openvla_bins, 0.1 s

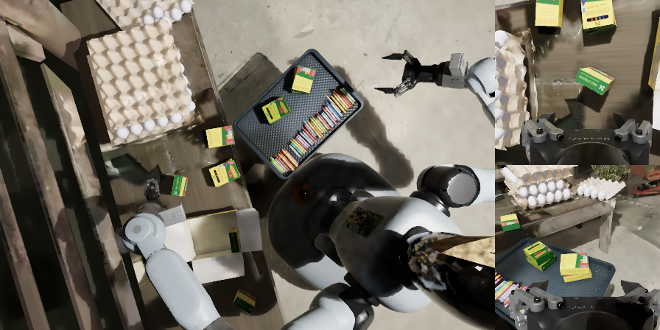R 425 -298 1084, -79 -17 58, 26 -96 7, 102. L -273 89 1045, -13 -23 96, 25 93 26, 87. Camera 1242, 0 -5 -100

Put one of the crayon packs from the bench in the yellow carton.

128 128 128 128 128 128 255 135 124 136 111 121 148 215
